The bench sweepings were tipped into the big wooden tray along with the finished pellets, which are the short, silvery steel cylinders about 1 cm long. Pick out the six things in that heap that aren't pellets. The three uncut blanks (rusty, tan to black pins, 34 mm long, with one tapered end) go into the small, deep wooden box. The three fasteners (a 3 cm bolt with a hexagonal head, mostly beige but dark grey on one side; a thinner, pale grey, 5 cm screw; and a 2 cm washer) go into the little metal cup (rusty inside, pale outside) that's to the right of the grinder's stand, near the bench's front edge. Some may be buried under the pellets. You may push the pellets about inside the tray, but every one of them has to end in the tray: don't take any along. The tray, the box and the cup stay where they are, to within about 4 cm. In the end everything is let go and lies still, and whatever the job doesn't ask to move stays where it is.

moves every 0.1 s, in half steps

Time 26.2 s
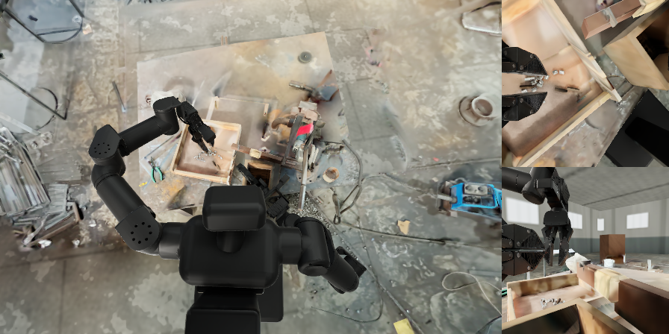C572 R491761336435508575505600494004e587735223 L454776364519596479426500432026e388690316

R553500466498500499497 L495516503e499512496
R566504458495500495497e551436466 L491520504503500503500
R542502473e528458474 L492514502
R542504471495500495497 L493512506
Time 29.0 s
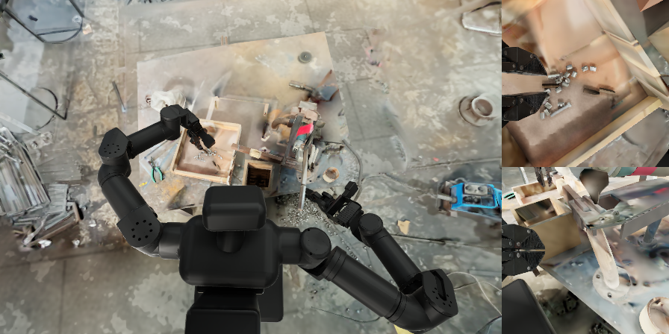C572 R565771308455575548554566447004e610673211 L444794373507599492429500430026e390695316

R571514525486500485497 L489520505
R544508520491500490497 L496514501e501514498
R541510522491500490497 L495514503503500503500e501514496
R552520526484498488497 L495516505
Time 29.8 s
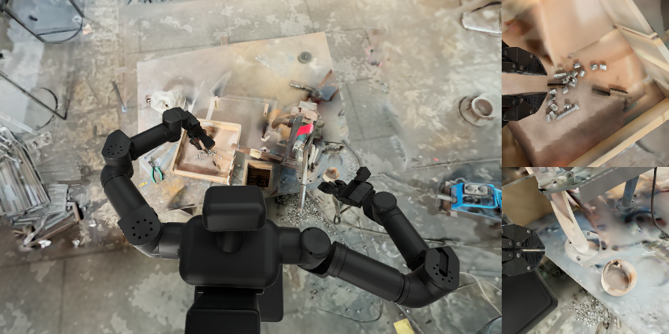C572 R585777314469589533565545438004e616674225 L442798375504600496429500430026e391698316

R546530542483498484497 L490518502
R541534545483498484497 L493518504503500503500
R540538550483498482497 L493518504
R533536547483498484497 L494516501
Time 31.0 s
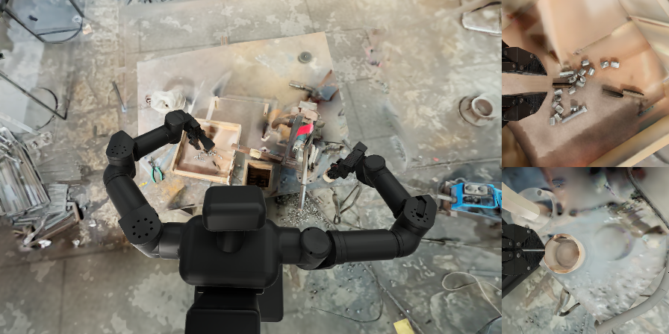C572 R605793332497600504574505433004e619685261 L438804378501600500430500429026e393700317

R502512514 L496506499
R501510512495500497497 L500506498
R502510510 L500506500
R499510513498500499497 L500506498
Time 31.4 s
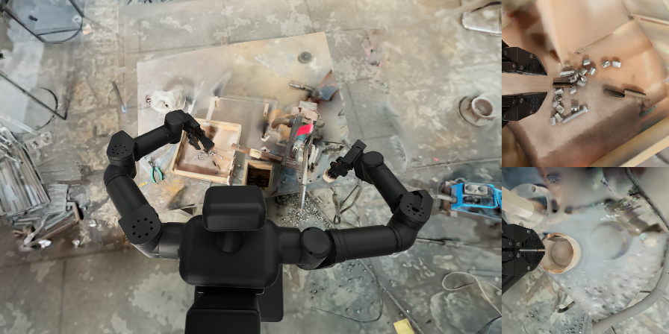C572 R607795334499600501574502433004e618686265 L438804378500600500430500429026e393700317

R501510512497500497497 L500506498500500502500
R501510510 L498506499
R498506507 L501504498
R497504505 L501504498
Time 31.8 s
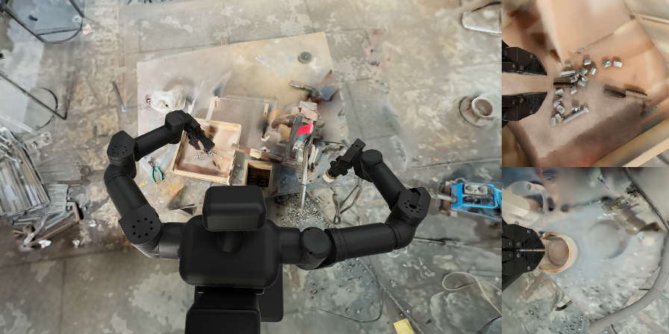C572 R607796335500600500574500433004e617687267 L438805378500600500430500429026e393700317

R495502505 L500504498
R495502505 L500504498
R495502503
R495504503
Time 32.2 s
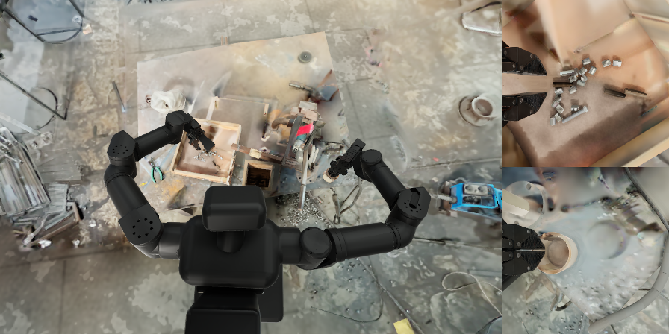C572 R607796335500600500574500433004e617687267 L438805378500600500430500429026e393701317

R497502503
R497500503
hold
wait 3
L500504498500500500491
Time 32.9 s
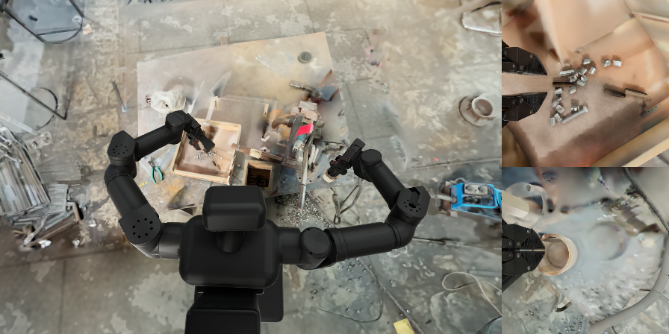C572 R607796335500600500574500433004e617687267 L438805378500600500430500429026e393701317

L501508496500500500491
L501512496500500500493
L501512496
L500512498
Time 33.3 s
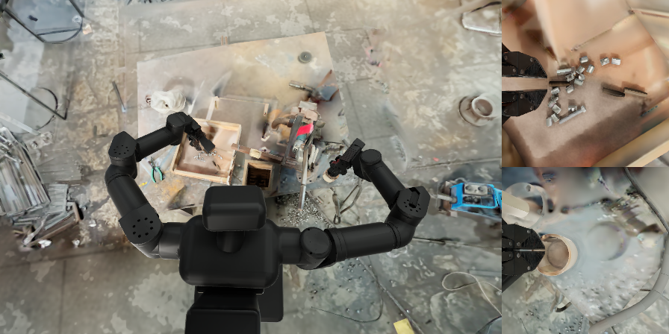C572 R607796335500600500574500433004e617687267 L438807377500600500430500429018e394702317

L500512498
L500512500
L500510498
L500508500
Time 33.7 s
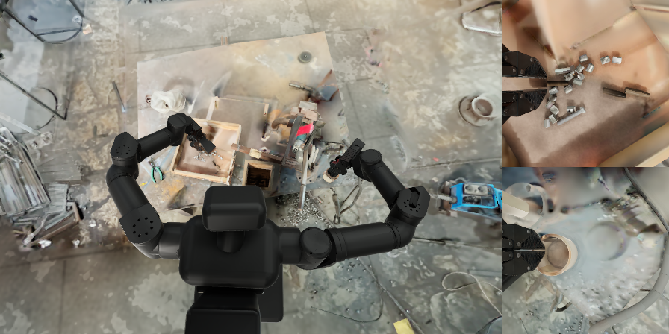C572 R607796335500600500574500433004e617687267 L438810377500600500430500429018e395703317

L500508500
L500508500
L500506498
L500504500
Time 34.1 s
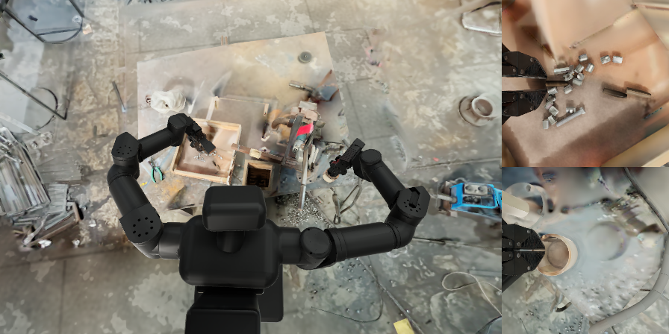C572 R607796335500600500574500433004e617687267 L438811377500600500430500429018e395703317

L500500500
hold
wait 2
L501498498
L503496497
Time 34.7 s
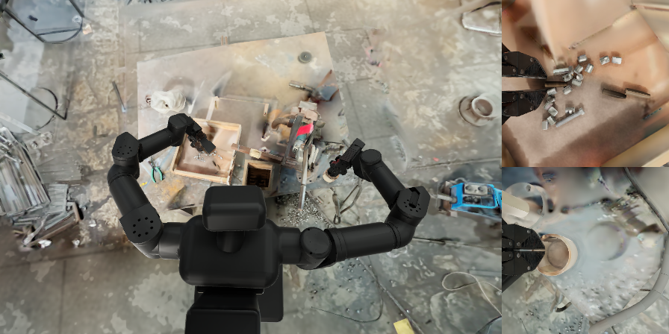C572 R607796335500600500574500433004e617687267 L438811377500600500430500429018e395703317

L506498492
L508498492
L508498492
L506498492
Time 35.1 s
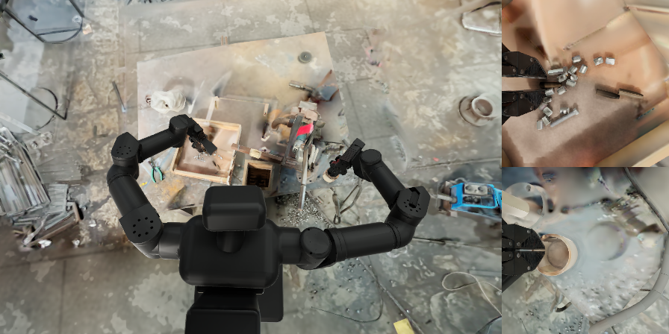C572 R607796335500600500574500433004e617687267 L440810376500600500430500429018e395703317

L506500490
L508500490
L504500493
hold
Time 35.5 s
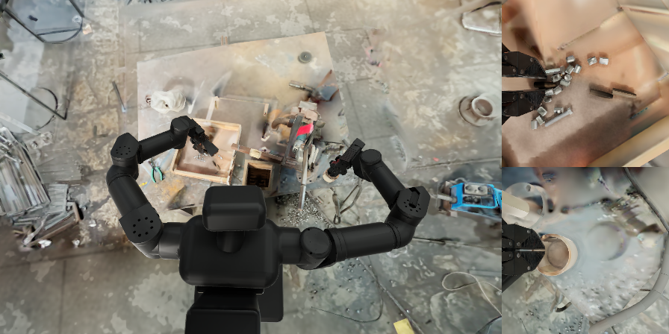C572 R607796335500600500574500433004e617687267 L442810374500600500430500429018e394703316

L498502500
hold
hold
hold
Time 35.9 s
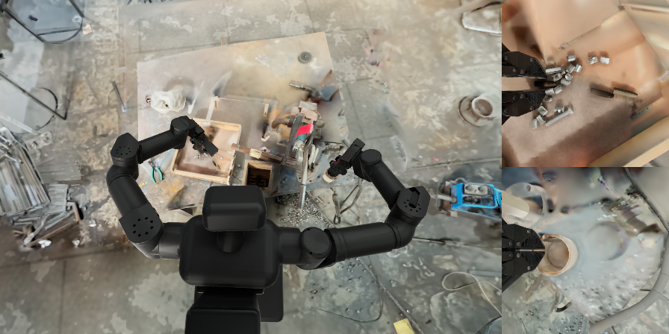C572 R607796335500600500574500433004e617687267 L441810374500600500430500429018e394703316

hold
L502500500500500500482
L500500500500500500482
L500500500500500500489
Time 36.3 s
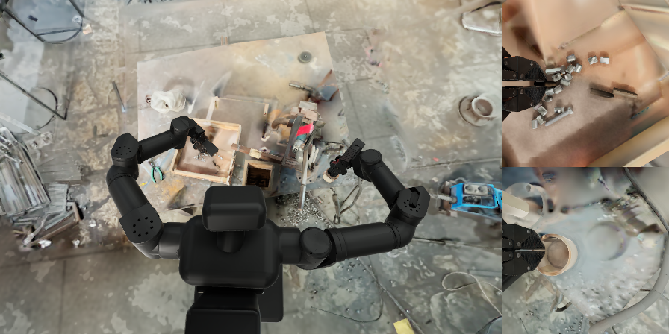C572 R607796335500600500574500433004e617687267 L441810374500600500430500429009e394703316

L500500500500500500492
L500500500500500500492
L500500500500500500492
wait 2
L500474500
L500448500
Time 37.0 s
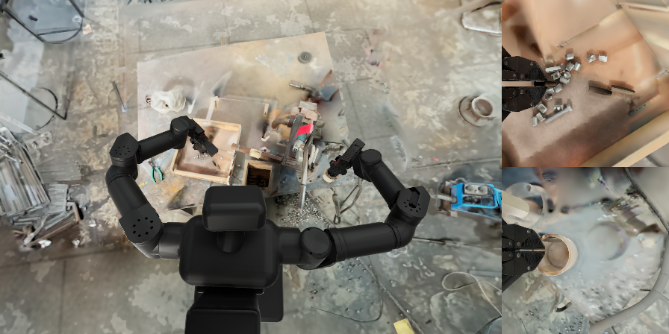C572 R607796335500600500574500433004e617687267 L441810373499600499430499429009e394703316

L501416506
L502402508
L504410509
L504424507
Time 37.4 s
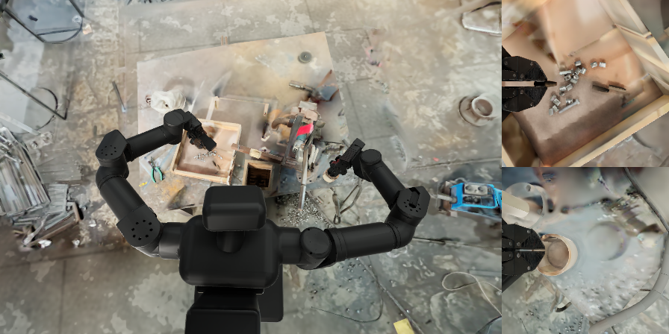C572 R607796335500600500574500433004e617687267 L441792374499600499430499429009e388695315

L501458506
L501482506e495504495
Le497508495
hold
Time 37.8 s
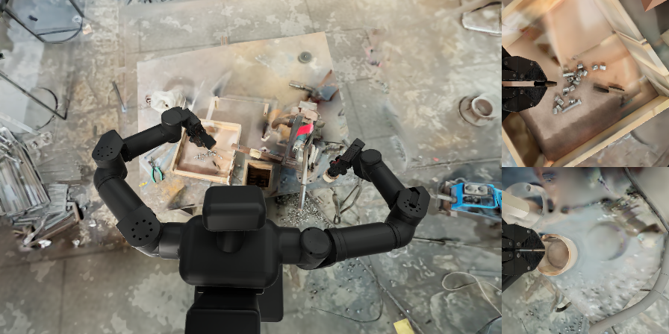C572 R607796335500600500574500433004e617687267 L442788374499600500430499429009e387695314

hold
hold
R503504503 L523490486
R507506504 L546480470500502498492
R507506504 L560476460499506496492
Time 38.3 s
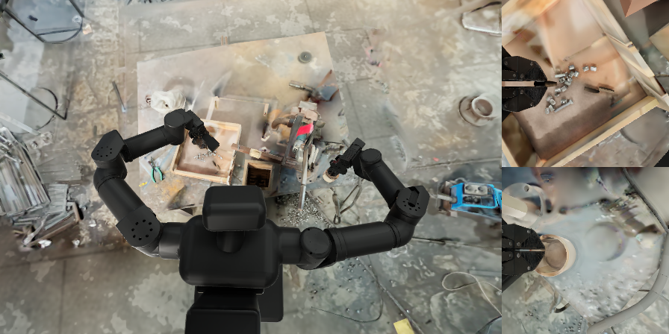C572 R607796336500600500574500433004e617687268 L447786370500600499429500429009e387695314

R509506502 L560474462501506498492
R507506502 L562474461501506498492
R507508502 L564474461500506498492
R507510502 L562474461
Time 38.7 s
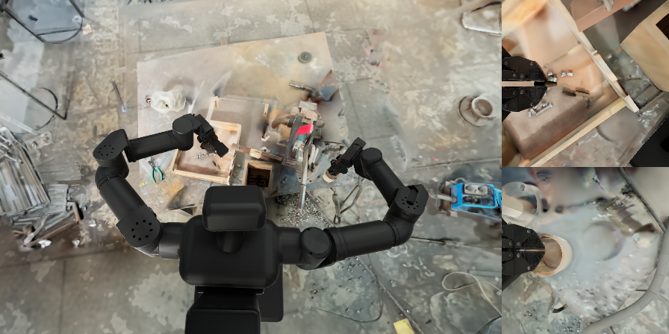C572 R609797337500600501574500433004e616688269 L457782363501600499427500431009e388694315

R507510502 L562474461500504498492e517514508
R506506500 L539482475e509514502
R504506499 L541488473501504496492
R504508499 L552484468
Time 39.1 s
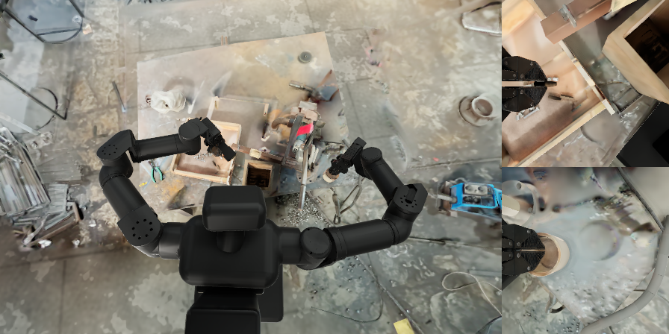C572 R609798338500600501574500433004e616688271 L467778356502600500426501432009e391696317

R504510499 L566478458500506498492
R504508499 L541486475
R501506498 L540490477
R501508498 L553488472500502498492
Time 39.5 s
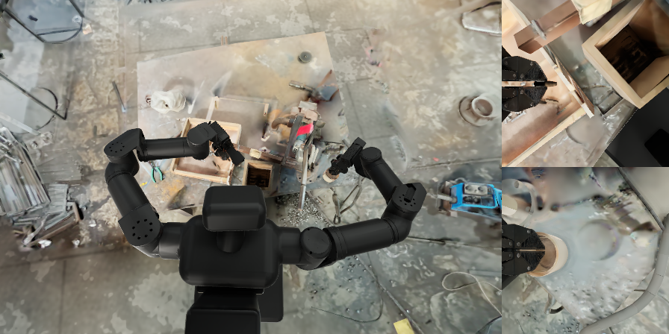C572 R610799338500600501574500433004e616689271 L477775350503600499425502434009e396697320

R501510498 L568484460499506496492
R501506498 L541490475
R501506498 L543494476
R502508500 L555496471500502500492
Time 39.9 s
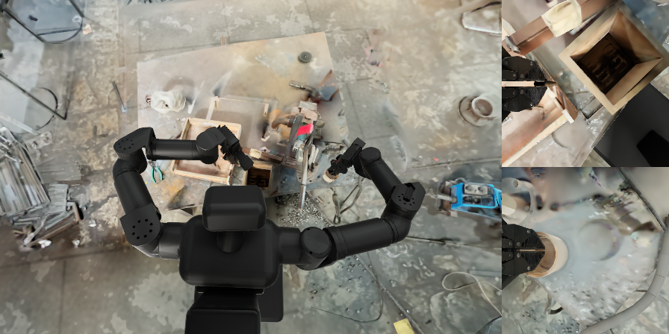C572 R610801338500600500574500433004e615689272 L487773345504600499424503435009e403698323

R501510498 L569494462500506498492e553520515
R503506497 L541498475e531516507
R503506497 L543498476
R501508498 L555494471500502498492
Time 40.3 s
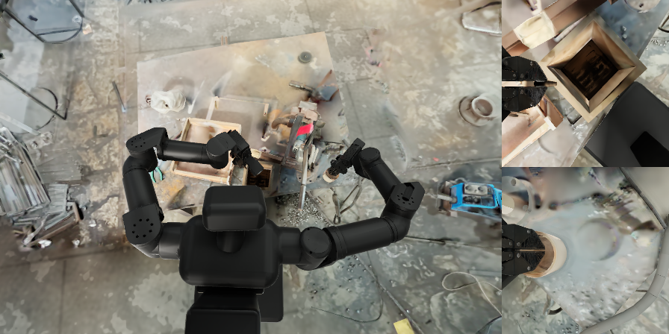C572 R610802338500600501574500433004e615689272 L497772340505600499423503437009e411701325

R501510498 L569494462
R501506498 L540498477
R501506498 L540512479500504500492
R501508498 L549524475
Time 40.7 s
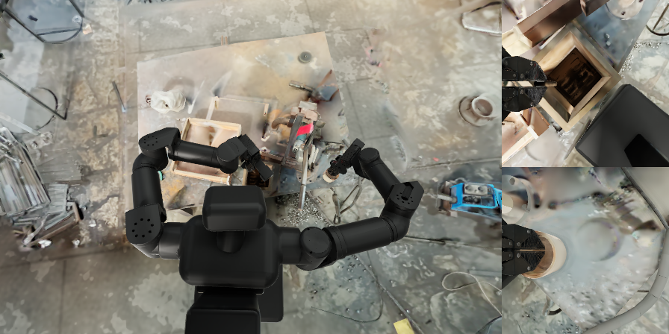C572 R610803338500600500574500433004e615690273 L507773335506600499421504438009e420702327

R501508498 L559528464
R503508497 L538546478500502498492
R502510500 L520566489
R501510498 L506578492
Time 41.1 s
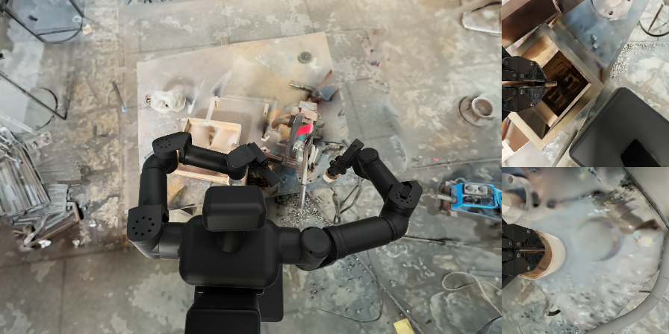C572 R610804338500600500574500433004e615690273 L514782331507600499421505439009e427708326

R501508498 L506578492
R503508497 L505572495
R501508498 L503562495
R501506498 L503548495
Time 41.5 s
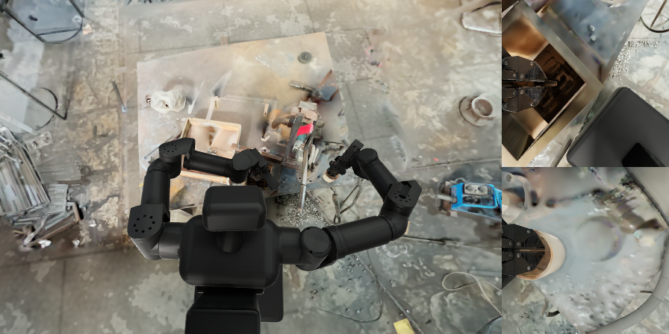C572 R610805338500600500574500433004e615691274 L515795331507600499421505439009e429714323

R501504498 L501530496
R502506500 L501524496
R501506498 L501524498
R501506498 L501524498e505524486
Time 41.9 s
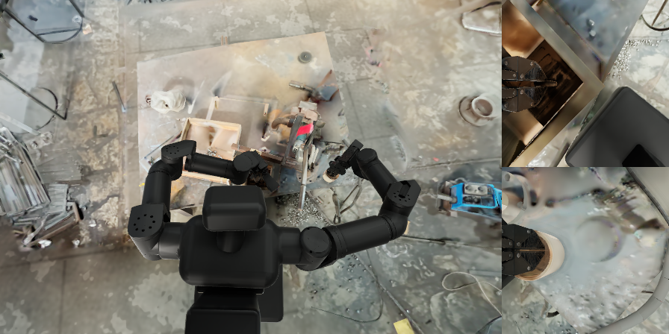C572 R610806338500600500574500433004e614691274 L515800331507600499420505440009e430716322

R503504497 L501520498e505524486
R503504497 L503516495
R501504498 L504512499
R501504498 L504512501
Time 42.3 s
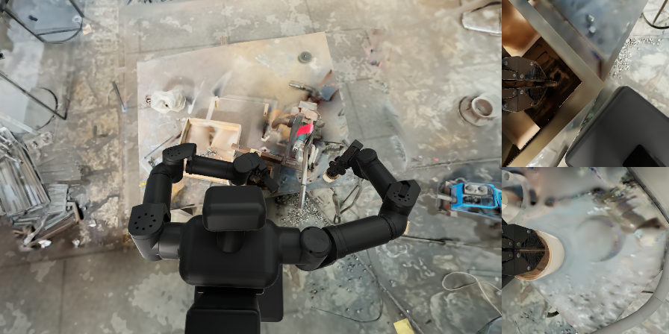C572 R610806338500600500574500433004e614691274 L515803330507600498421504439009e430719320

R501504498 L504512499
R501504498 L501512498
L501510498
L501506498
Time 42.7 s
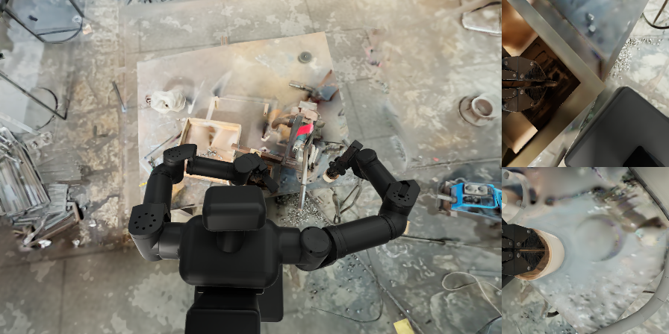C572 R610807338500600500574500433004e614691274 L515805330507600498421504439009e431720320

hold
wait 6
R500500500500500500514 L500500500500500500518
R500500500500500500507 L500500500500500500518
L500500500500500500516
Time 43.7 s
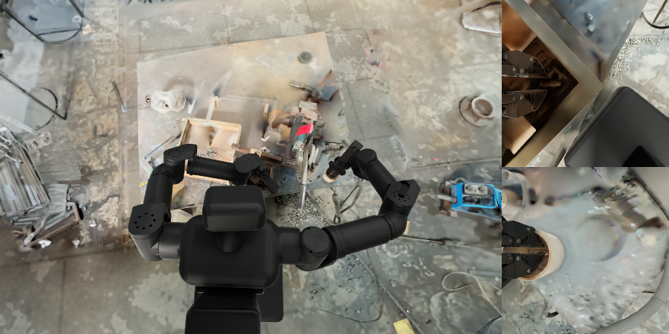C572 R610807338500600500574500433010e614691274 L516805330507600498421504439023e431720320

L500500500500500500507
hold
hold
hold
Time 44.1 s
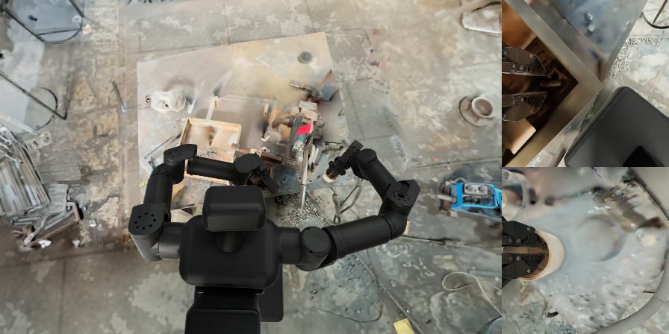C572 R610807338500600500574500433010e614691274 L516805330507600498421504439026e431719320

hold
L498472500
L496444501
R502468500 L496412507
R502436500 L494396508
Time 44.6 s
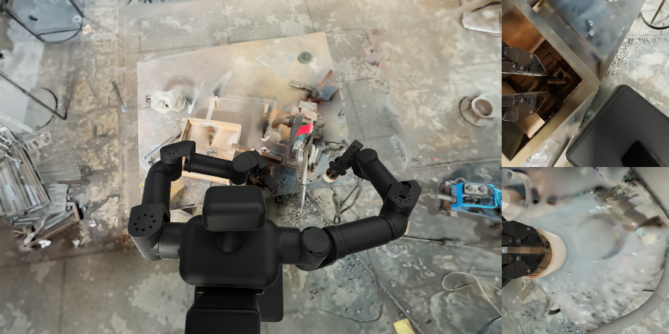C572 R610803337501600499574499433010e615690272 L514794330506600498420503439026e429715322

R485410489508502506500 L492386510
R467402477516502514500 L488386511
R459426461519502518500 L470416520502498500500
R456450458521502519500 L451446527
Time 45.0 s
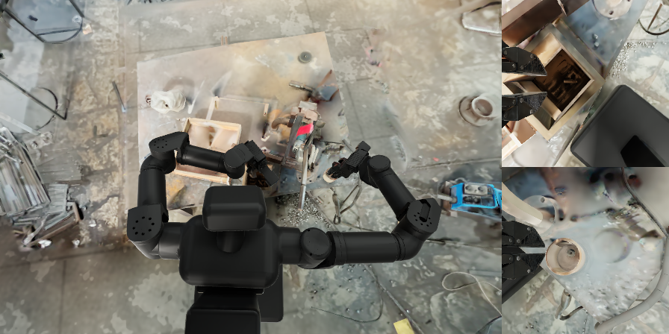C572 R604788331491599509573513433010e619683256 L510776332506600498421504439026e424707326

R455464454520502520500 L441464528500496502500
R457466453519502518500 L439478528500494500500
R453466452519502518500 L437492529
R453468452519502518500 L433502530500494502500
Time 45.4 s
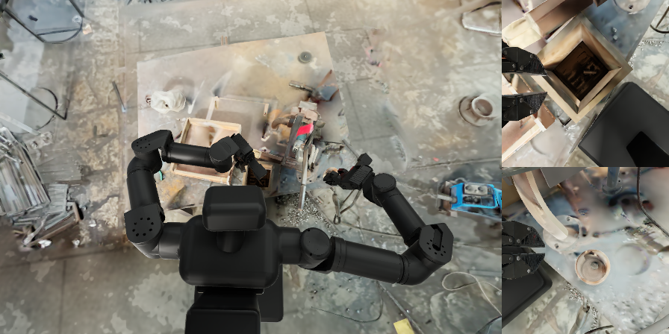C572 R595782324480596522570530435010e620679240 L499772337506600498422503437026e413704325

R450470457519502518500 L433502530
R444472461518502520500 L433502528500496500500
R441472462518502520500 L431500530500494500500
R438476467517502518500 L436502531500494500500e450480482
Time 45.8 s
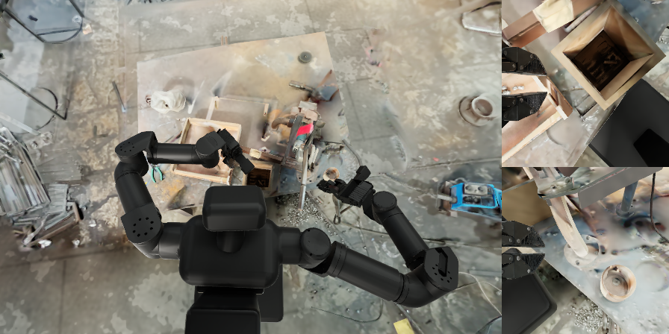C572 R584777316467588534564547439010e616675225 L486774342505600498424502435026e401702321

R432478470517502518500 L439502534500494502500
R431478472517502518500 L438502539503494503500
R454486481511502512500 L459502525
R453488485511502512500 L459504527500496500500
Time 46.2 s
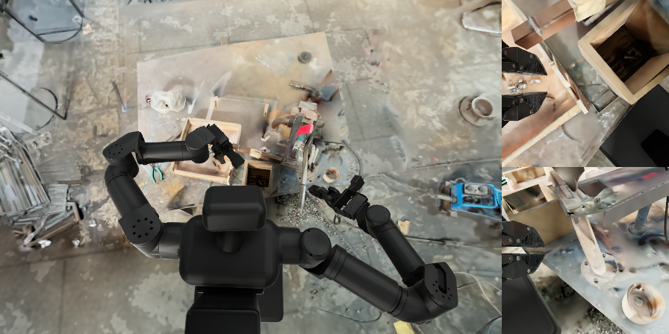C572 R572773311458579545557561445010e612674214 L474775348504600499426502432026e393699317

R439484489516502514500 L454504537498494500500
R425484482515502517500 L443504550500490502500
R449488486509502512500 L463500534
R449488486511502512500e482510472 L466500536500494502500
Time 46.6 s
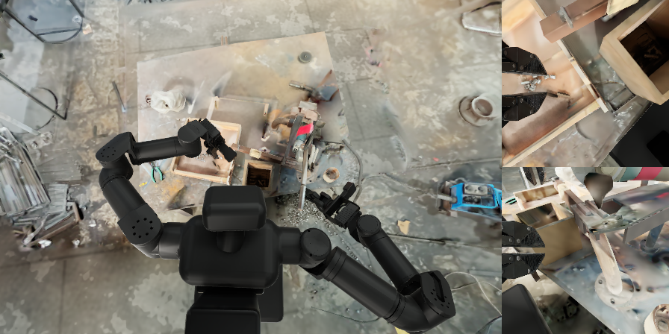C572 R560770308452570552550571451010e609674209 L466776355503600499429501429026e390698315

R439484489516502514500 L462502545500494502500
R424482485515502519500 L452502556502492501500
R449488488509502512500 L466500538502494500500e492506492
R447488495512502513500 L467504540500494500500e497508495
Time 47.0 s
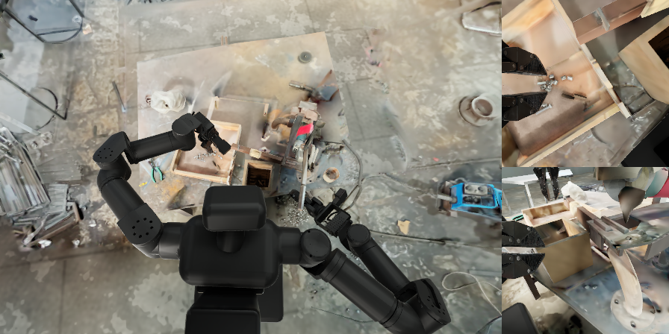C572 R549768306446560559543580457010e606677204 L458777364502600500432501427026e388697314

R436486502517502516500 L462512543498492500500
R421484500517502518500 L453514551500490502500
R446488499510500514500 L472506534
R445490510510500516500 L478522526500496500500
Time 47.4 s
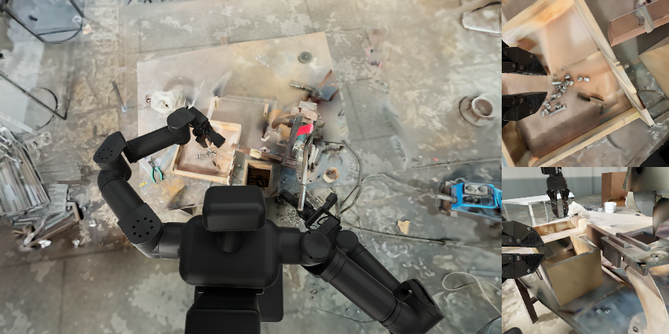C572 R537765306442548565534588465010e606681204 L451780372501600500435501424026e388698314

R438490524517502516500e506554515 L478540528500496500500
R426488525519500518500e505568519 L470554528499494502500
R451490519512500513500 L479536516
R455492526512500513500 L487542505
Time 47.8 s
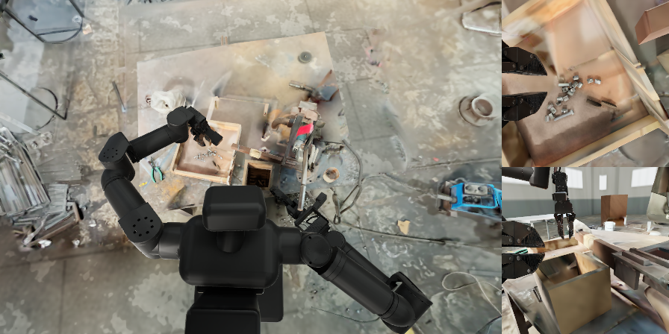C572 R526764311438535570524594474010e607691207 L447788376500600500437500422026e391701315

R452492537514502515500 L493552504500498500500
R447490536514500515500 L491558498
R457490532513500511500 L494546500
R475492523508500508500 L496526501e505520497
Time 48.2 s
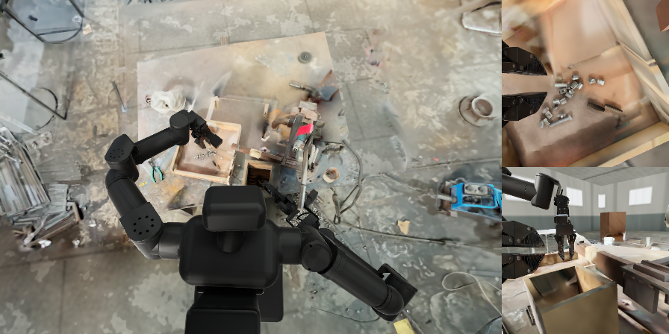C572 R518763316436524573517597482010e606703211 L446798377500600500438500422026e393704315

R480492520506502507500 L498522499e505518495
R480494520506502507500 L500520500
R480494518506500507500 L500520500
R484494517505500505500 L499516502500498500500
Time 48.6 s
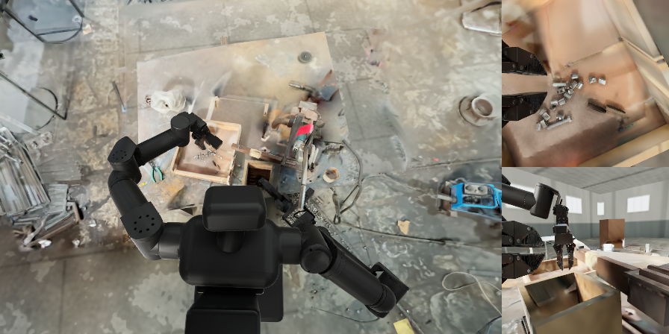C572 R514762319435519574513598485010e604709212 L445802377500600500438500421026e394707314

R487494514505500505500 L500514500
R488496509505500503500 L498512500
R490496509505500503500 L498510500
R490496509 L498510499
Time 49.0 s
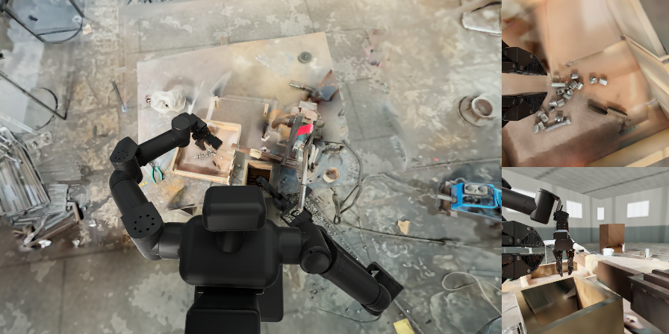C572 R512762321435516574511599488010e602712212 L445804377500600500439500421026e395708315

R490496509503500503500 L500510498
R492496508 L500508498
R495498505 L500504500
Re492506494
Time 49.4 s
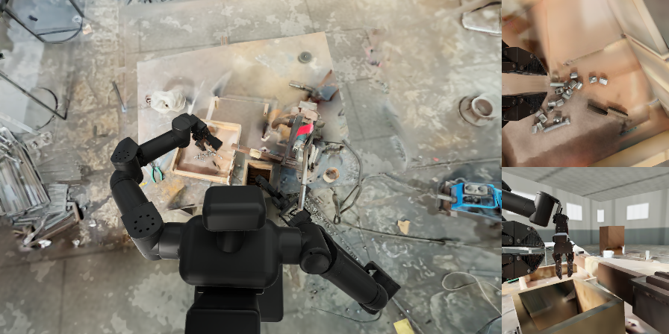C572 R511762322435515575510599489010e601714213 L445805377500600500439500421026e395708315

Re492504492
R503496503
hold
hold
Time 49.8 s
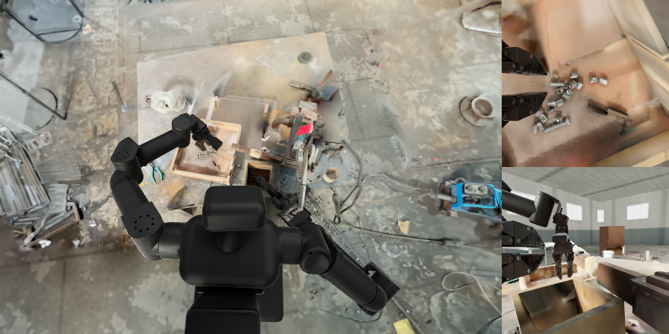C572 R511762322435515575510599489010e600715212 L445805377500600500439500421026e395708315

hold
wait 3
L500506500500500500490
L500510500500500500490
L500514498500500500492
